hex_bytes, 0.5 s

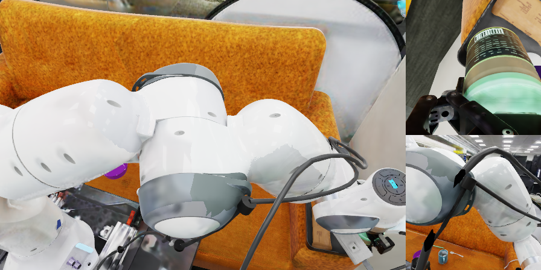R 435 769 268, 30 95 11, -35 0 94, 83. Camera 1065, 0 79 61, 100 0 0

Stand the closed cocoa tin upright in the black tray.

7F78017FE80B80C7FE818
